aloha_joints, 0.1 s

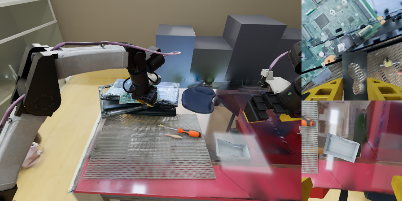R joints -5 73 71 -70 -5 -15, 263 -352 202, 31 6 -95, 17 -98 -1, 93. L joints -40 131 120 -62 -7 -18, 405 19 118, 31 -11 -94, -36 -93 -1, 27. Camera -110 -54 525, 79 9 -61, 11 -99 0
[-0.703, 2.279, 2.101, -1.079, -0.120, -0.317, 0.28, -0.095, 1.273, 1.231, -1.215, -0.090, -0.258, 0.99]

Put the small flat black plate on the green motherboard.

[-0.573, 2.329, 2.242, -1.076, -0.049, -0.104, 0.23, -0.095, 1.273, 1.231, -1.215, -0.090, -0.258, 1.00]
